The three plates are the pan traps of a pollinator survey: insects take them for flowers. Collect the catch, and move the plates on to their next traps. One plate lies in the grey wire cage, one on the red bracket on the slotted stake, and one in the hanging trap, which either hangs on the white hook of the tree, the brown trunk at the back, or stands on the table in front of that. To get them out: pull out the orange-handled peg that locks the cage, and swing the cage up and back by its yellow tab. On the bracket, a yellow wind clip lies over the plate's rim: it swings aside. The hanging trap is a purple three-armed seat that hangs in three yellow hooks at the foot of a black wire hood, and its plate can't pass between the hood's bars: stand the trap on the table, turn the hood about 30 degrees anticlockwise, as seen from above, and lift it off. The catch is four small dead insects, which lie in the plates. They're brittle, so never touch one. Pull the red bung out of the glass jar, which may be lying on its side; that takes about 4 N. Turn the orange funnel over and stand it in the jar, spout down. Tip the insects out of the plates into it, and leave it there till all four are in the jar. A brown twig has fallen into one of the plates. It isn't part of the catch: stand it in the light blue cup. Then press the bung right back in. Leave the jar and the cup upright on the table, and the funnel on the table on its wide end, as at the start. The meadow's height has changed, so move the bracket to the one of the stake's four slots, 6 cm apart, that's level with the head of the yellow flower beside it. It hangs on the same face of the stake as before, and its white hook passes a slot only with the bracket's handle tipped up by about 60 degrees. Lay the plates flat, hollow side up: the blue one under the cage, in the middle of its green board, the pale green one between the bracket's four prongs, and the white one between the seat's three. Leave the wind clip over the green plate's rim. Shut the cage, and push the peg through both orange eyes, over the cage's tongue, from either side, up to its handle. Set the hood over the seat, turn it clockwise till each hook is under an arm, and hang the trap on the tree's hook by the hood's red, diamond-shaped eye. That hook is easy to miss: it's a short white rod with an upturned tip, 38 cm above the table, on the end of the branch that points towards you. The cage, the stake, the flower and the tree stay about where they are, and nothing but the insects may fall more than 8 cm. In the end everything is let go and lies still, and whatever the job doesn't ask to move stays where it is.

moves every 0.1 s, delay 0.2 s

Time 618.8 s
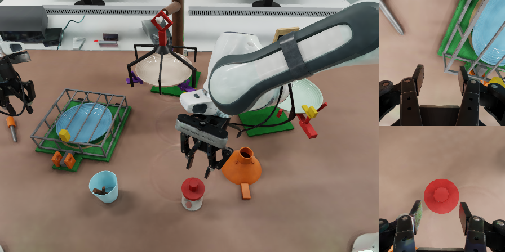C549 R515642334480590462412501547048e615517309 L372647389514594469597493523048e374516311

L464510528485491494500
L467509527486491494500
L465510529486491494500
L463510529486490493500
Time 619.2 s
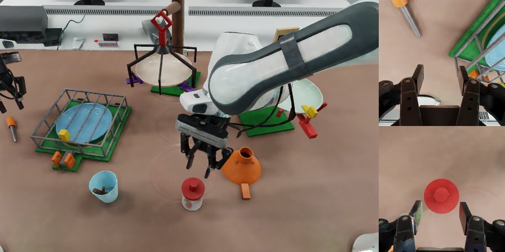C549 R515642334480590462412501547048e615517309 L361649394520587456594495533048e374524327

L466509528487491493500
L464510529487491493495
L463512530486490493495
L467512529487491494500
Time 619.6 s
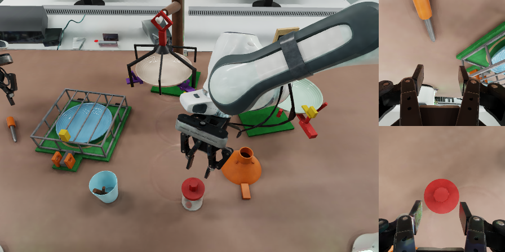C549 R515642334480590462412501547048e615517309 L350651399528579445590498543048e370537342

L477521523491492495500
L487527517494494496500
L497528511497495497500
L501523508498496497500
